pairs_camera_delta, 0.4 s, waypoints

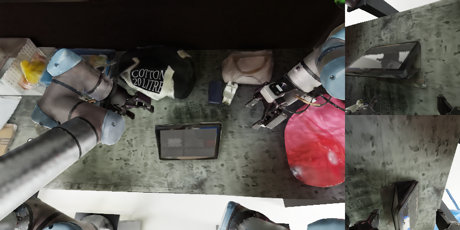R 263 5 630, -47 55 69, -4 77 -64, 87. L -107 -5 684, 55 41 73, -83 25 49, 87. Camera 774, -2 -48 -88

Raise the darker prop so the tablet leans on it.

R: position x=+0 y=+0 z=+0 grip=+1 | L: position x=-13 y=-3 z=-7 rotation rx=+0.0 ry=-1.4 rz=+0.8
